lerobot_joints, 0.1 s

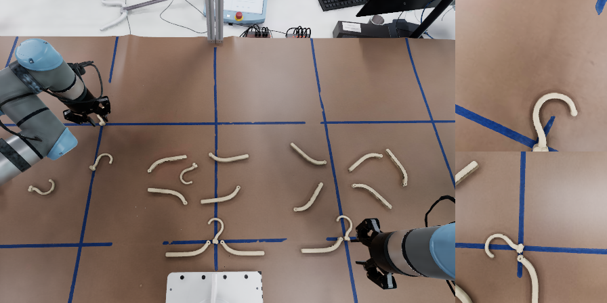R joints 9 -109 142 -80 96 -188, 167 -355 156, -1 0 -100, -100 -3 1, 46. L joints -52 -118 -77 -108 -125 -72, 600 381 40, 0 0 -100, 40 -92 0, 40. Camera 190 -22 798, 36 -3 -93, -3 -100 2
{"right_j1.pos": 9.1, "right_j2.pos": -108.9, "right_j3.pos": 142.2, "right_j4.pos": -79.9, "right_j5.pos": 96.3, "right_j6.pos": -188.3, "right_grip.pos": 52, "left_j1.pos": -52.3, "left_j2.pos": -118.3, "left_j3.pos": -76.8, "left_j4.pos": -107.5, "left_j5.pos": -124.6, "left_j6.pos": -72.4, "left_grip.pos": 45}

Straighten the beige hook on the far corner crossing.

{"right_j1.pos": 9.1, "right_j2.pos": -108.9, "right_j3.pos": 142.2, "right_j4.pos": -79.9, "right_j5.pos": 96.3, "right_j6.pos": -188.3, "right_grip.pos": 52, "left_j1.pos": -52.6, "left_j2.pos": -118.2, "left_j3.pos": -76.3, "left_j4.pos": -108.1, "left_j5.pos": -124.8, "left_j6.pos": -66.3, "left_grip.pos": 45}
